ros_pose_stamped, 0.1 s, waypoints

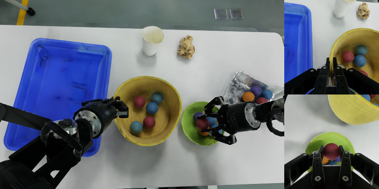R 264 -46 91, 2 43 -90, 96 25 14, 39. L 321 229 142, 54 -31 -78, -17 -95 26, 9. Camera 158 198 714, 30 -8 -95, -1 -100 8
right_pose: {position: {x: 0.2636, y: -0.0459, z: 0.0910}, orientation: {x: -0.584, y: -0.781, z: -0.182, w: 0.125}}
right_gripper: {position: 0.0389}
left_pose: {position: {x: 0.3207, y: 0.2287, z: 0.1423}, orientation: {x: 0.943, y: -0.046, z: 0.295, w: 0.150}}
left_gripper: {position: 0.0086}

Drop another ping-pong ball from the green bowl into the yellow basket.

right_pose: {position: {x: 0.2807, y: 0.0062, z: 0.1782}, orientation: {x: -0.574, y: -0.759, z: -0.255, w: 0.170}}
right_gripper: {position: 0.0351}
left_pose: {position: {x: 0.3208, y: 0.2286, z: 0.1422}, orientation: {x: 0.942, y: -0.046, z: 0.295, w: 0.150}}
left_gripper: {position: 0.0000}
